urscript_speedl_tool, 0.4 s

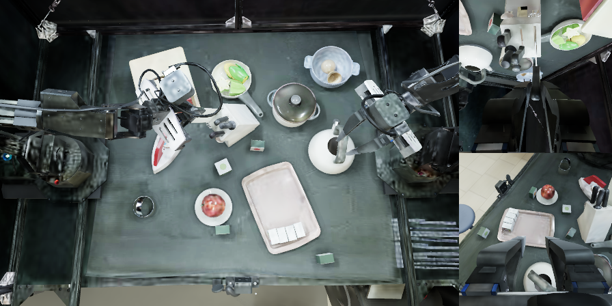R 224 641 175, -62 69 -36, -50 0 87, 25. L -87 699 269, 58 72 38, -54 -1 84, 9. Camera 925, -1 97 24, 100 1 0

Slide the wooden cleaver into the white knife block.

speedl(in_tool([0.000, 0.000, 0.000, 0.00, 0.00, 0.00]), a=5) # right
rq_move(150) # right
speedl(in_tool([0.000, 0.000, 0.000, 0.00, 0.00, 0.00]), a=5) # left
rq_move(255) # left
